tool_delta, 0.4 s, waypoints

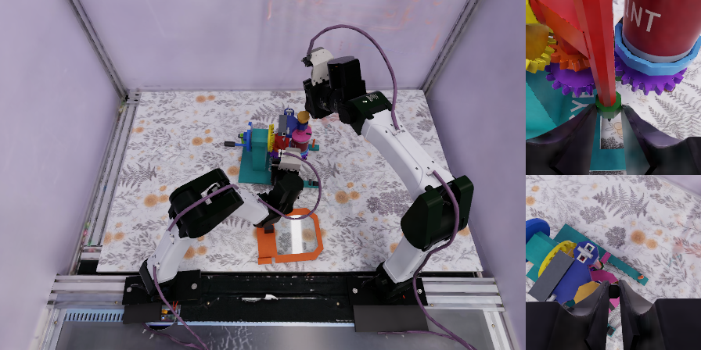R 117 681 628, -41 55 73, 87 -1 49, 11. L 58 894 571, 9 17 98, 99 5 -10, 22. Camera 965, -1 86 51, 100 1 0

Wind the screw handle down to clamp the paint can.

R478486478500496499489 L500500500500500500478
